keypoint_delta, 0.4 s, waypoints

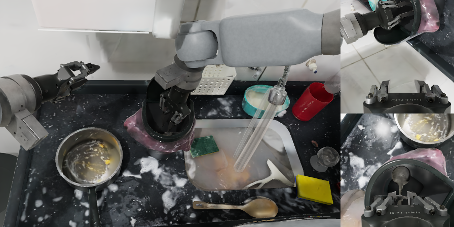R 88 716 429, -11 98 -15, -63 4 78, 23. L -112 522 439, 46 50 73, -59 79 -16, 50. Camera 853, 12 83 55, 99 -14 0

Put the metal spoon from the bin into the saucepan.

R486530492512500503515502494 L500500500503497501497504499
